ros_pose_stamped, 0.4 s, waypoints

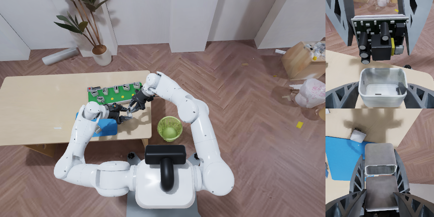R 434 209 224, -30 64 -71, -93 -35 8, 36. L 421 235 155, 23 -72 -65, -95 -31 1, 47. Camera -83 3 1227, 46 1 -89, 0 -100 -1
right_pose: {position: {x: 0.4336, y: 0.2090, z: 0.2236}, orientation: {x: -0.750, y: 0.540, z: 0.334, w: 0.187}}
right_gripper: {position: 0.0362}
left_pose: {position: {x: 0.4214, y: 0.2351, z: 0.1551}, orientation: {x: 0.737, y: -0.532, z: 0.337, w: 0.247}}
left_gripper: {position: 0.0466}

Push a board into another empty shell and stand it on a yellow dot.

right_pose: {position: {x: 0.4277, y: 0.2227, z: 0.2177}, orientation: {x: -0.755, y: 0.534, z: 0.329, w: 0.189}}
right_gripper: {position: 0.0293}
left_pose: {position: {x: 0.4217, y: 0.2354, z: 0.1552}, orientation: {x: 0.736, y: -0.532, z: 0.337, w: 0.246}}
left_gripper: {position: 0.0401}
